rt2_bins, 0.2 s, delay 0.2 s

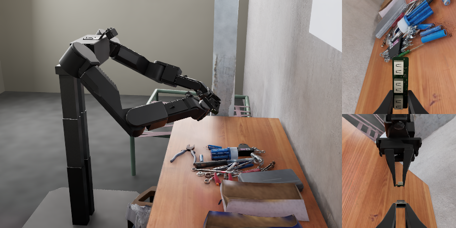R 548 18 179, 20 95 -25, 70 4 71, 9. L 597 129 122, 35 -89 -28, -70 -5 -71, 15. Camera 583 -1760 794, -11 93 -34, 99 11 0

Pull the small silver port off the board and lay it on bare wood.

0 132 138 122 128 137 122 255 127 140 125 138 143 141 255
